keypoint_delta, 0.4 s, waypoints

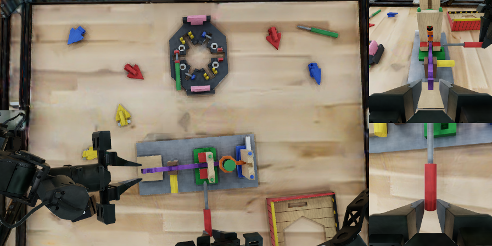R 31 804 -211, -26 94 24, 97 25 6, 17. L -129 751 -68, 82 57 6, 7 1 -100, 26. Camera 870, -3 100 5, 100 3 0

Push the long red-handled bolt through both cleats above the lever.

R501506499515504502483496501 L500500500500500495500500504
